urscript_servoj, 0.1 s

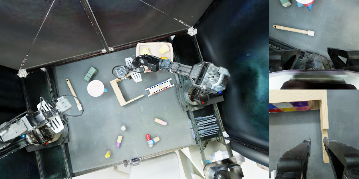R joints -40 10 20 36 45 -70, 210 -80 96, -12 49 -86, 99 16 -5, 17. L joints 19 -32 26 2 89 -4, 77 279 253, 5 -9 -99, -92 -39 -1, 60. Camera 41 -83 1002, 9 -3 -100, -25 -97 0
servoj([-0.7053, 0.1832, 0.3537, 0.6260, 0.7833, -1.2288]) # right
rq_move(184) # right
servoj([0.3309, -0.5583, 0.4611, 0.0279, 1.5554, -0.0773]) # left
rq_move(0) # left

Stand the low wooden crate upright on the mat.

servoj([-0.7243, 0.2071, 0.3365, 0.7013, 0.7358, -1.3506]) # right
